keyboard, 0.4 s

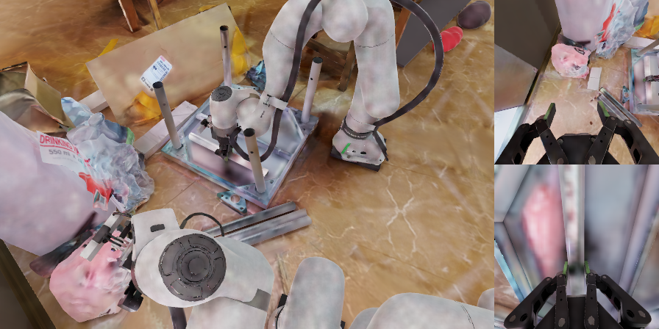R -81 996 696, 0 100 0, 51 0 86, 32. L -210 612 146, -46 87 20, 40 0 92, 85. Camera 1024, 0 84 54, 100 0 0

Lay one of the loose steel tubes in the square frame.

R> x32
